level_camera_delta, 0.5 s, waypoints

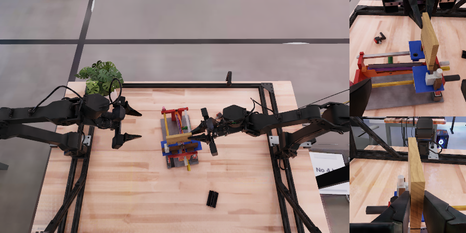R 50 813 307, -95 26 -15, -15 1 99, 10. L -140 747 323, 85 53 5, 5 1 -100, 79. Camera 1029, -1 90 43, 100 1 0

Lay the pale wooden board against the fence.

R501507497500499500490 L497501503498498500501
